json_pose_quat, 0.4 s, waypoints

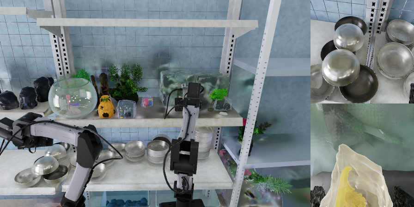R 312 -287 388, 93 0 -36, -1 -100 -2, 63. L 188 395 297, 84 0 -55, 2 -100 3, 94. Camera -720 5 833, 91 -13 -38, -14 -99 1
{"right": {"position": [0.312, -0.287, 0.388], "rotation": [0.007, -0.826, 0.009, -0.564], "gripper": 0.063}, "left": {"position": [0.188, 0.395, 0.297], "rotation": [0.009, 0.880, 0.018, 0.475], "gripper": 0.094}}

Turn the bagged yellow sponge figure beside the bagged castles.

{"right": {"position": [0.316, -0.286, 0.395], "rotation": [0.003, -0.812, 0.003, -0.583], "gripper": 0.045}}
